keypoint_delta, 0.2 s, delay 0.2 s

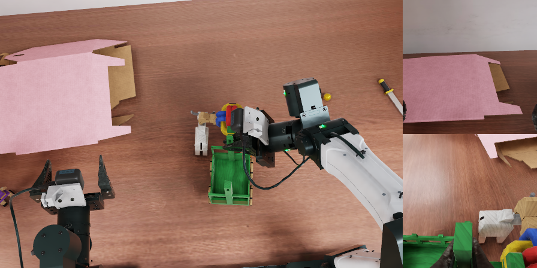R 48 753 239, -86 51 3, 7 5 100, 8. L -258 719 188, -12 11 99, 99 7 12, 96. Camera 909, -1 94 33, 100 1 0

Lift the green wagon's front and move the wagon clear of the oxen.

R497478505492483506490481490
